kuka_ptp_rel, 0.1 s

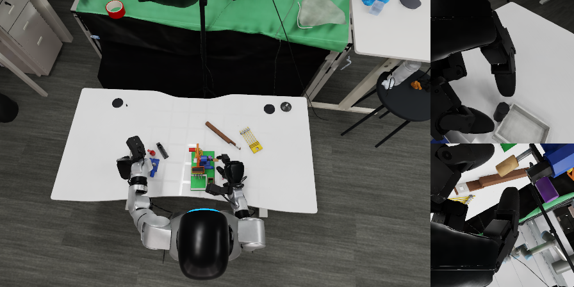R joints 9 -3 12 8 -62 -12 -38, 292 -51 81, 62 49 -61, 71 0 71, 38, tips 3 62 135, 1 109 129, -42 45 65. L joints -28 34 -10 34 -54 50 80, 326 337 62, 50 1 -87, 3 -100 0, 31, tips 14 -65 127, 12 -104 132, -36 -43 61. Camera -3 -33 1091, 36 0 -93, -2 -100 0

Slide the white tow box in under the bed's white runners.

R: GRIP(44.4)
L: PTP_REL {A1 0.08, A2 0.44, A3 -0.96, A4 1.00, A5 0.80, A6 -0.76, A7 -2.11}
L: GRIP(27.6)
